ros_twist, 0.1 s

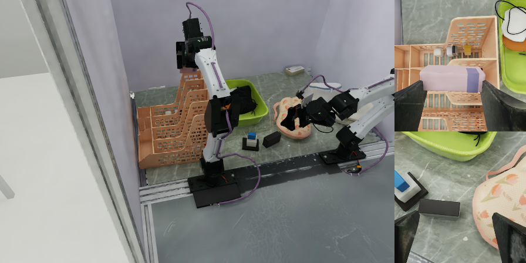R 133 -78 160, 86 36 -38, 39 -92 1, 90. L 332 322 361, 82 -2 -57, -7 -100 -7, 64. Camera -667 522 923, 72 -17 -67, -23 -97 -1

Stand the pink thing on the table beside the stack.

right_twist: {linear: {x: 0.000, y: 0.000, z: 0.000}, angular: {x: 0.00, y: 0.00, z: 0.00}}
right_gripper: {position: 0.090}
left_twist: {linear: {x: -0.095, y: -0.243, z: -0.025}, angular: {x: -0.12, y: 0.01, z: -0.29}}
left_gripper: {position: 0.060}
